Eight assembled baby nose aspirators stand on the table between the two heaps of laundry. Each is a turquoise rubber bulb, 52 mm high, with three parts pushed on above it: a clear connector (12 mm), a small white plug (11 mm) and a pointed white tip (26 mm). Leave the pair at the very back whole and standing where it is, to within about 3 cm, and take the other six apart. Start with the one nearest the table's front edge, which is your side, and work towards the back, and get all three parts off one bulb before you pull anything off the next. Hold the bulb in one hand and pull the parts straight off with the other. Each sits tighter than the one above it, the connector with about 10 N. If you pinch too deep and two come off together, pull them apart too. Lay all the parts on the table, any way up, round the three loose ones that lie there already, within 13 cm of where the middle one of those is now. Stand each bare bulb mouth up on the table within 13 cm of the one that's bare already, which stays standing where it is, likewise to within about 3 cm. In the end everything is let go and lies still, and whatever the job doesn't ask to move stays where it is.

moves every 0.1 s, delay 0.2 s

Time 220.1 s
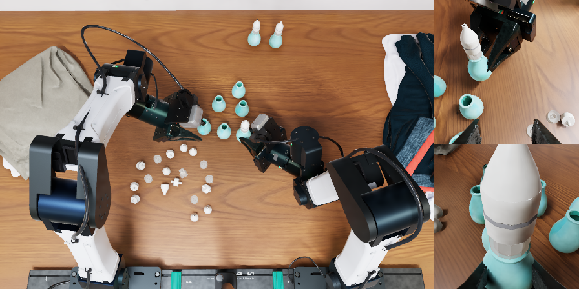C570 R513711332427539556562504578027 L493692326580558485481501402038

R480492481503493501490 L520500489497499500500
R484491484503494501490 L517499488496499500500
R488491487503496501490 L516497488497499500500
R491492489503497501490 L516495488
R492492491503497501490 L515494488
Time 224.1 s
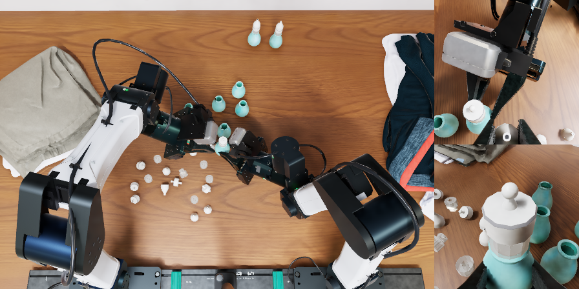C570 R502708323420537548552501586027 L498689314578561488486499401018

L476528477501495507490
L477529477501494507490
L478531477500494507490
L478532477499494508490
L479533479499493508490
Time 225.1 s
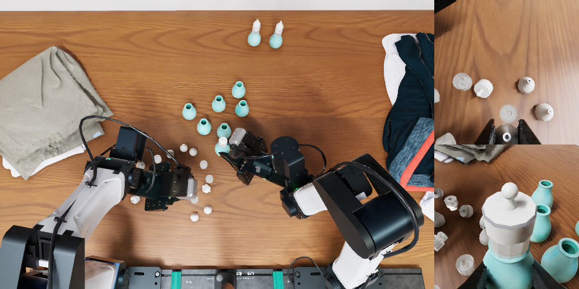C570 R502709323420537547552502586027 L484711294569573498496502400018

L490518493497495504490
L492515495498496504490
L493510498498496503490
L495509500498497502490
L496510502499497501490
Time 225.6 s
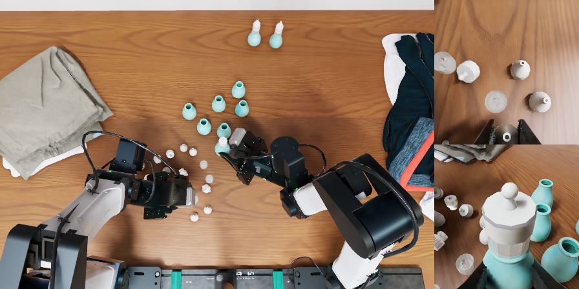C570 R502709323420537547552502586027 L482718291566575500499501400018

L496511501498497501490
L496514499496497502490
L496515498496498502490
L496512498496498502490
L496509497496498502490
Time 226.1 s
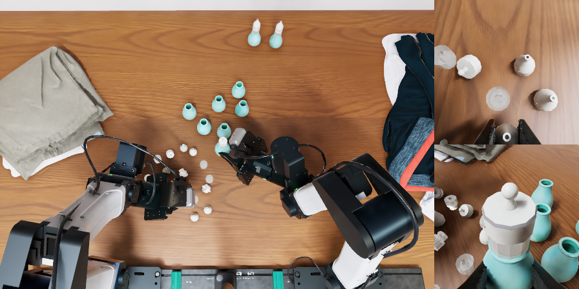C570 R502709323420537547552502586027 L482720292565576503500503400018

L497507499497498501490
L497506499497498501490
L497506499497499501490
L497506498496499501490
L498504499497499501490
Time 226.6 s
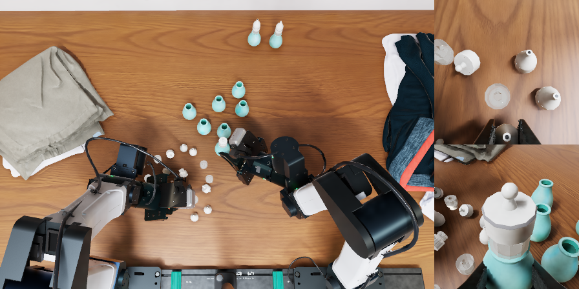C570 R502709323420537547552502586027 L481722292565576502501502400018

L498501501
L499500502
hold
L500499502
L500498502
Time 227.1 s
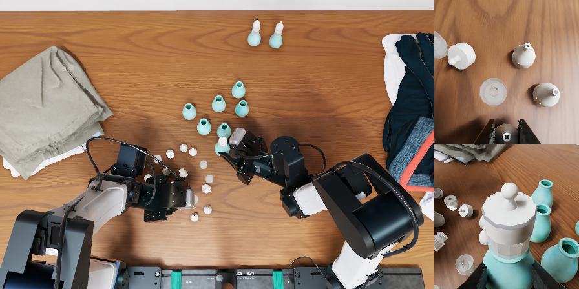C570 R502708323420537547552502586027 L481723291564577501501500400018

L500498503
L501498503
L501498503
L501498503
L501499502
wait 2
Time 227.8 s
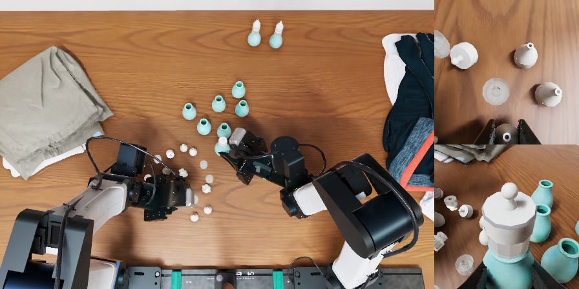C570 R502708323420537547552502586027 L481723292564577501502500400018

hold
L500500500500500500521
L500500500500500500521
L500500500500500500515
hold
hold
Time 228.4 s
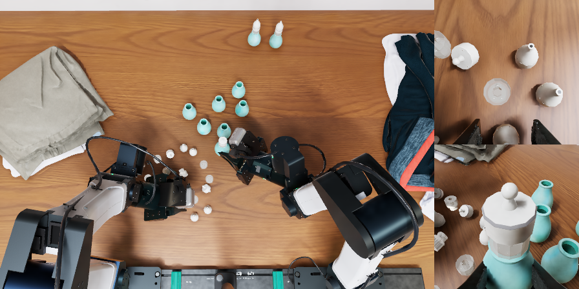C570 R502708323420537547552502586027 L481723292564577501502500400038

hold
L497489500500501499500
L494477501501501498500
L499465515504503495500
L505458530507506492500
L515458543507509489500
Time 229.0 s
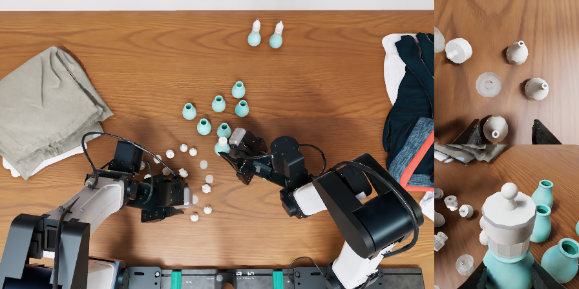C570 R502708323420537547552502586027 L479718291564577498503495400038

L521461549505510487500
L524468544504510487500
L525473538503509488500
L524476532502508489500
L520484519502507491500
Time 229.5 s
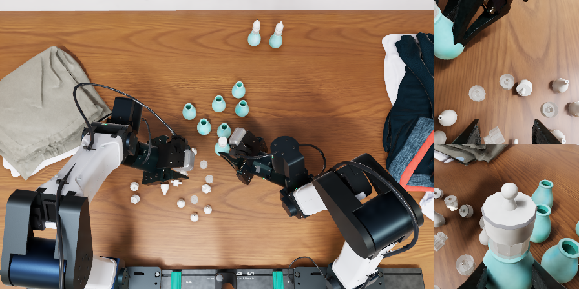C570 R502708323420537547552502586027 L485703311572569496494499400038

L522485518502507491500
L525485518500507491500
L528485521501507491500
L521489513501506493500
L521492504500505493500
